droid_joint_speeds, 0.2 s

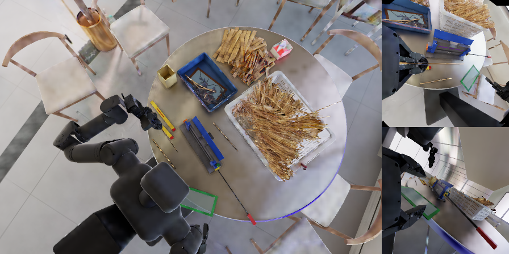R joints 61 -23 -11 -82 -64 -8 82, 52 -294 93, 73 68 -5, 34 -42 -84, 92. L joints 55 35 46 -146 -6 1 -83, 198 285 242, 16 -50 -85, -97 5 -22, 5. Camera 182 -24 1450, 13 16 -98, 78 -62 0

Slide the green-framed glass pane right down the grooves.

[-0.11, 0.06, 0.21, 0.18, -0.27, 0.02, 0.06, 0.15, 0.00, 0.00, 0.00, 0.00, 0.00, 0.00, 0.00, 1.00]
